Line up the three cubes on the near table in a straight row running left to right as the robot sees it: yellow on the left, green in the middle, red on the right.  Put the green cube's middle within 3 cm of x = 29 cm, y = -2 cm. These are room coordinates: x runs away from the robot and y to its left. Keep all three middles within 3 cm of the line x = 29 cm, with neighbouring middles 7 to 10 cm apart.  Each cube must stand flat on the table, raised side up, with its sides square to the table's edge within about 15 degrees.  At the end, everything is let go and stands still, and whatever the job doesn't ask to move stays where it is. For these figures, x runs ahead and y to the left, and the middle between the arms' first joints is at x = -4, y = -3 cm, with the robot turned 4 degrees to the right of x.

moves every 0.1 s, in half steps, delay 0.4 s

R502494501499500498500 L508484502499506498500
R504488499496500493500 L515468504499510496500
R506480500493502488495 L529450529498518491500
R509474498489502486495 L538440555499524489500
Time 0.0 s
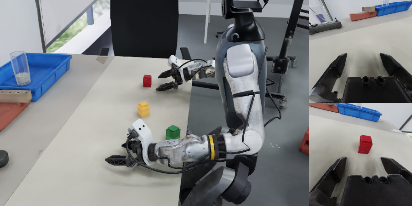C528 R505641550410540515509483598082e589617526 L474638434413530538543511590081e560618418

R507470498490502485495 L545450594498534487493
R504468499488502484500 L547466618496538484493
R500470500489502482495 L546486634495540482493
R498474501487502482500 L546496636493540479500
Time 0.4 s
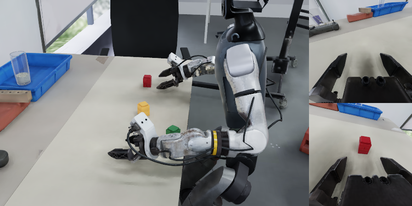C528 R506639550412545515509484598079e589617528 L477632436417534544549511586081e561617415

R489480503487504480495 L548508637493540479494
R482484505486504477500 L550516635492540479500
R477492506486504475494 L546520620492534479500
R479500508485504473500 L544518608493530479500
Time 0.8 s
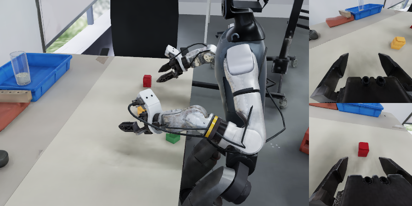C528 R505632550416553513508489599073e584616532 L484625457431540561568508573073e556615414

R485506508488504478500 L534520577494524484500
R491506508490504483500 L526520553493518488500
R497506503495502488500 L515518527496508493500
R499504502498502493500 L508508515497504495500
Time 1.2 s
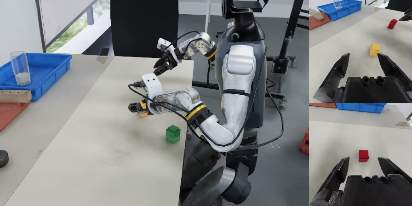C528 R500627550423563509508496600067e572615538 L490625480450547573583503555068e543617419

L503504505
hold
hold
hold
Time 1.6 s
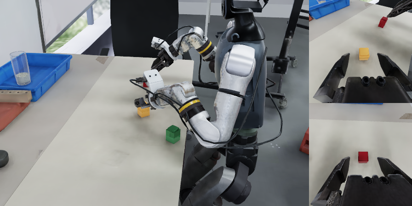C528 R498628551429570507510499600066e564612540 L494627489460551576588500547068e538618424

hold
hold
hold
hold
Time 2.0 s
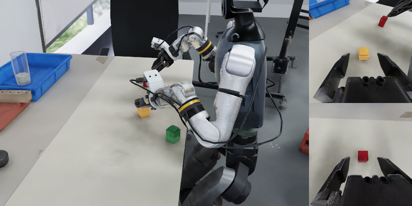C528 R498628551429570508510499599066e564612540 L494627489460552575588500547068e538618424

R489518501 L495518511
R480540503 L489536522
R474550503499500502491 L484544527501498502489
R479552507502500501491 L483546524499496502489
R486532506 L489530516501498502495
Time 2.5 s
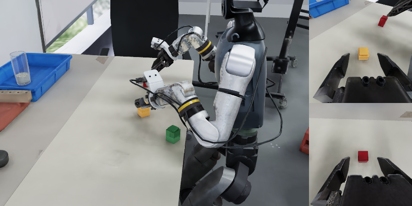C528 R498628551429570507510500599066e564612540 L495628490461553575589499546068e538618425

R491524504502500501492 L493520508499500502492
R493518502500500500493 L494514507501500504493
R495512503502500501460 L494512505499500504460
R499506502502500499460 L497502503501500504460
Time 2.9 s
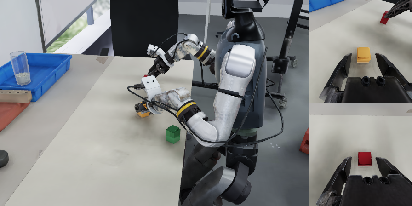C528 R494636551429570506510501600057e564614539 L493635494461553576588498547058e538619427

R500502500502500501464 L498500499499500502464
R502502501500500500469 L498498499499500502470
R500502500500500500469 L498498499499500502470
R502502501500500500469 L498498499499500502470
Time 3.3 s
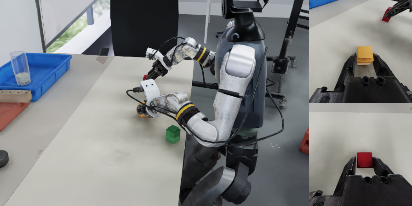C528 R493639552429570507510501600034e564614538 L492638495461553575588498547034e538620428

R502488501 L498484499
R502472501 L498470499
R502462501 L500460500
R499458502 L502460501
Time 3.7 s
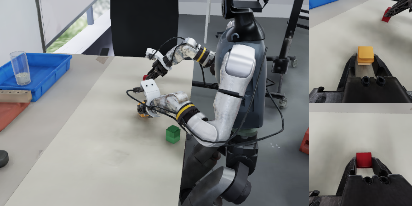C528 R493639552429570507510500600032e564614538 L492638495461553575588499547031e538620428

R500476500 L502474501
R500488500 L500486500
R500494500 L499494502
R498494499 L499494502
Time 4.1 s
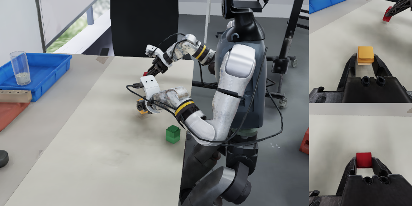C528 R493635552429570507510500599032e563613539 L491634495460553575588500547031e537619428

R498494499 L499494502
R498494499 L499496502
R498494499 L500496500
R498494499 L499494502
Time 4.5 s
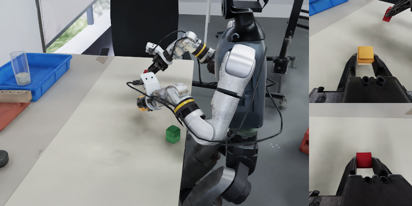C528 R493633552430571507510500599032e562612540 L492632495460553575588500547031e536619429

R498494499 L499494502
R498494499 L499496502
R498496499 L499496502
R498496499 L499494502
L500496500
L500496500
L499494502
L499496502
L500496500
L499496502
L493492490502488501490
L488490478502478501490
L479490457502462501490
L472492444502452501490
L467494434499444502490
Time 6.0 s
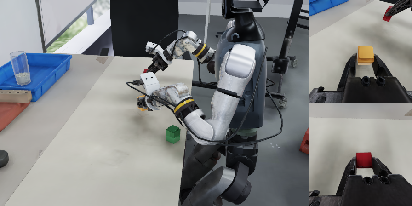C528 R493633552429570507510500599032e562612540 L491632495460553574588500548031e536619429

L463494427499440502490
L463496420497438503490
L463500419498436501490
L467506422498440501490
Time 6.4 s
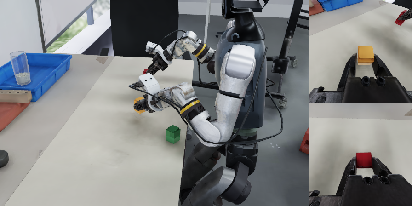C528 R493633552429570507510500599032e562612540 L488631488444553564574498567031e541622431

L469514427496442501490
L476526441496452501490
L481534457498462501490
L490532476497478503490
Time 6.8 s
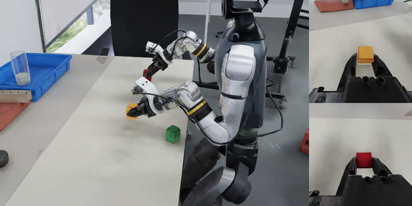C528 R493633552429570507510500599032e562612540 L482631476424553539545498589031e547624438

L494524492499492504490
L498514501
L500508506
L503502505499502502524
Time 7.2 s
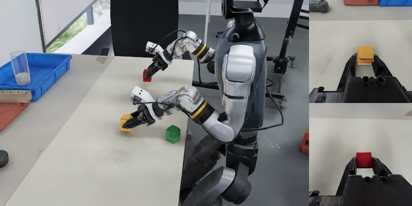C528 R493633552429570507510500599032e562612540 L477636466417554515518499598031e551625442

L505502506498502501524
L505500506498502499519
L503500505
L503500503
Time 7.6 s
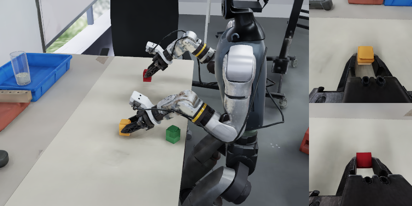C528 R493633552429570507510500599032e562612540 L476638465416552513514499599033e553625442

L503498505
L503498505
L503498505
L502498507
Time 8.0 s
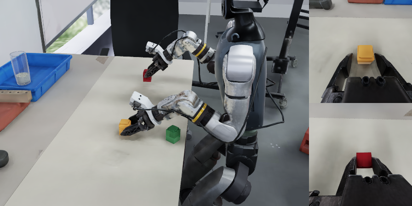C528 R493633552429570507510500599032e562612540 L477639465416553513515499599054e553625442

L501498504
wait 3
R497498489500488500490 L508490500499506502505
R495498476500476500490 L517480499499510502505
R492500456501458498490 L533472495500516500508
R492504441499448498490 L544468492500520500506
R490504433499438498490 L558468488500526500500
R488504426498434499490 L567470484500528500500
R488504426498434499490 L562476487502526499500
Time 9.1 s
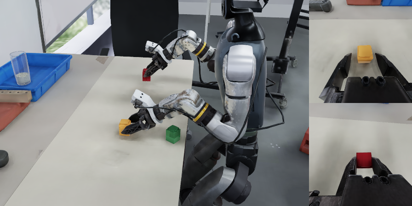C528 R492631550428569501501499600032e562611542 L478636465416552515518500598059e554625440

R490506426499434498490 L553482488502522499500
R493504431501434498490 L538488490502516501500
R494506436501436498490 L532482497505514504500
R494510436501436498490 L529476500509512505500
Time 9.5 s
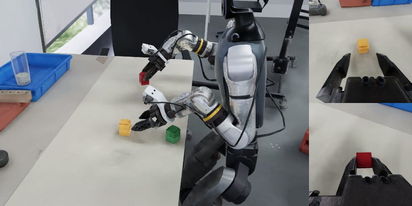C528 R490631538433570474463500593032e562605547 L489631462419553527532501595063e559624432

R493510438501436498490 L528478496507512506500
R493516438501436498490 L530478496507512506500
R494518442502436499490 L530478496507512506500
R496524451502444499490 L534478497507514504500
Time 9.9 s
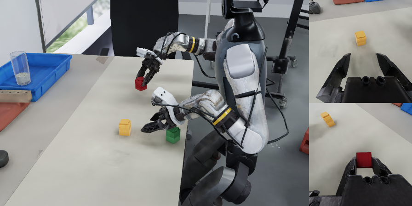C528 R487630524450569448429500570032e555601548 L496632459424555534542501591063e563619420

R498528458503452497490 L534476497507516506500
R498534472503468497490 L537476496507518506500
R499536483502480499490 L536474492504518507500
R499530496501492498490 L535472487504518509500
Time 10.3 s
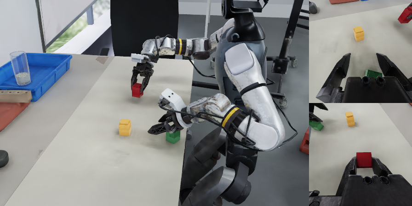C528 R485632512474569432407500536032e544599543 L502631457426555539548501588063e568608408

R498522499 L539474488501520511500
R498512501 L534474489501520511500e528430489
R498508499 L531480486499518510500e517434490
R498504499500500500523 L520488487498514506500
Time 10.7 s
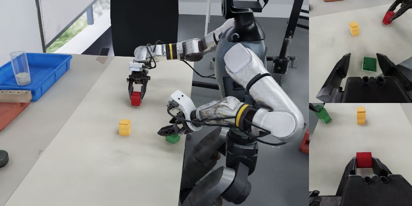C528 R485637506489570429401501517032e537598536 L510631455432555547555497583063e574596402

R498502499501500498523 L514492487498508506500
R500502500501502498518 L507496492497506503500
L503500490
L500500492
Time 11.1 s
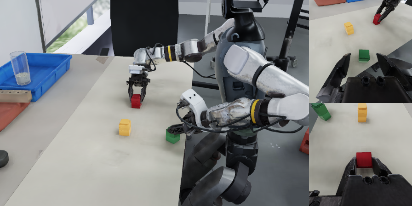C528 R485639506489569429401501515033e536598535 L517628453436553556564497577063e580586401

L500502492
L500502492
L500502492
L500502492
